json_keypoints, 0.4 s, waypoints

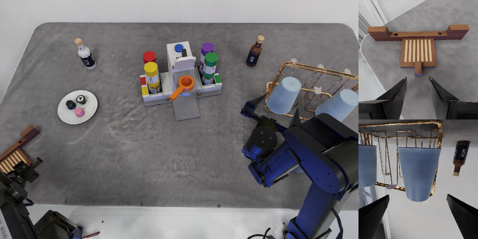R 365 -291 121, 84 -55 -2, 54 84 -5, 94. L 148 477 60, 42 50 -76, 77 -64 0, 37. Camera -1 -3 726, 46 2 -89, 2 -100 -1
{"right": {"points": [264.1, -225.3, 123.8, 333.6, -338.5, 123.9, 395.6, -243.2, 118.3]}, "left": {"points": [98.1, 416.7, 150.6, 170.4, 458.1, 59.6, 126.3, 495.0, 59.5]}}

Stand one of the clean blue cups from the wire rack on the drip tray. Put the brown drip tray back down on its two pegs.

{"right": {"points": [316.8, -260.7, 114.6, 385.4, -374.4, 114.5, 448.1, -279.4, 108.4]}, "left": {"points": [117.5, 439.6, 117.4, 189.5, 481.4, 26.4, 146.3, 517.6, 26.3]}}
